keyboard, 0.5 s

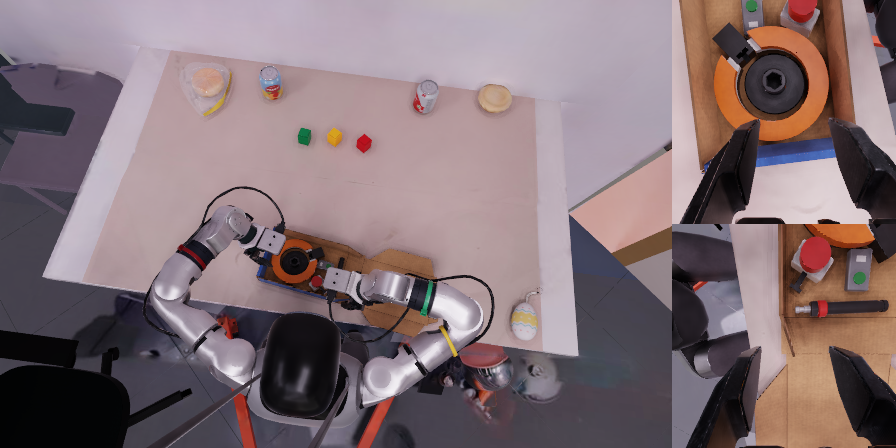R 42 971 191, -36 93 9, 26 1 97, 50. L -140 975 290, 47 86 -20, -36 -2 -93, 50. Camera 1057, 1 93 36, 100 -2 0

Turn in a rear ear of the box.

R> x1
